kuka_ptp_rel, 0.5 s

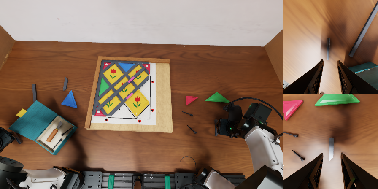R joints -33 76 38 -35 -9 -25, 227 -378 59, 33 -5 -94, -14 -99 0, 42. L joints 69 94 56 -36 15 18, 156 550 70, 32 17 -93, 74 -66 14, 32. Camera 48 -1 751, 43 -1 -90, 1 -100 2

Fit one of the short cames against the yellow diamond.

R: PTP_REL {A1 0.94, A2 3.01, A3 -3.31, A4 6.56, A5 0.73, A6 1.62}
R: GRIP(41.3)
L: GRIP(32.9)
